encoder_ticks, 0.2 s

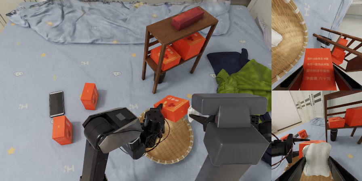R joints 55 82 -37 -25 -16 4, 278 -67 260, 59 58 -56, 60 -78 -17, 42. L joints -51 105 -26 -70 25 -112, 324 48 186, 80 -43 -42, 55 24 80, 49. Camera 0 194 876, 53 -4 -85, -4 -100 2
2674,2978,1628,1762,1863,2093,42,1466,3245,1752,1250,2334,769,49

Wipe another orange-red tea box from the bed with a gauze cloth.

2702,2995,1620,1766,1829,2100,0,1468,3246,1749,1254,2340,765,6
